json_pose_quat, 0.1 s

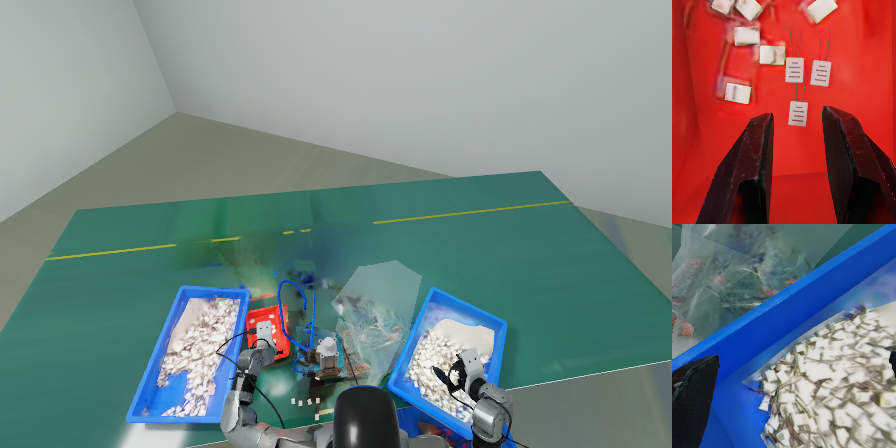R 229 -272 197, 72 37 -59, 40 -91 -9, 82. L 318 286 41, 46 11 -88, 21 -98 -1, 20. Camera -49 69 1094, 67 -1 -74, 1 -100 2
{"right": {"position": [0.229, -0.272, 0.197], "rotation": [0.131, -0.878, -0.162, -0.432], "gripper": 0.082}, "left": {"position": [0.318, 0.286, 0.041], "rotation": [0.031, -0.965, -0.103, -0.241], "gripper": 0.020}}

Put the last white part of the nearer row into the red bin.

{"left": {"position": [0.317, 0.282, 0.065], "rotation": [0.023, -0.958, -0.096, -0.269], "gripper": 0.021}}
